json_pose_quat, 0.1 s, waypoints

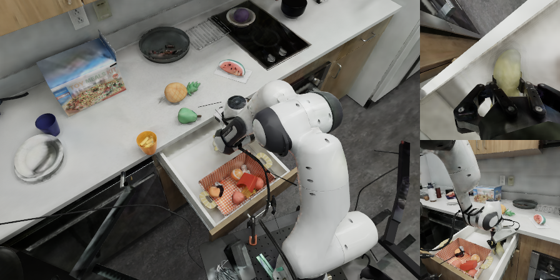R 590 23 69, 13 -4 -99, -95 29 -13, 46. Camera -86 351 1239, 51 -17 -84, -32 -95 0
{"arm": {"position": [0.590, 0.023, 0.069], "rotation": [0.040, -0.594, 0.802, -0.052], "gripper": 0.046}}

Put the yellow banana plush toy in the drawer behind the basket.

{"arm": {"position": [0.596, 0.028, 0.070], "rotation": [0.040, -0.592, 0.804, -0.050], "gripper": 0.007}}
